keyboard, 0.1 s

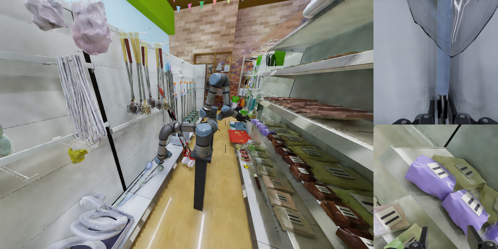R 665 398 1119, 89 45 2, 29 -54 -79, 50. L -382 1076 1221, -22 97 10, 89 24 -38, 19. Camera 1093, 0 37 93, 100 0 0

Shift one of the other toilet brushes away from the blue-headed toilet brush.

R> d8 r24 w15 k3 q2 l2 x7 L> z7
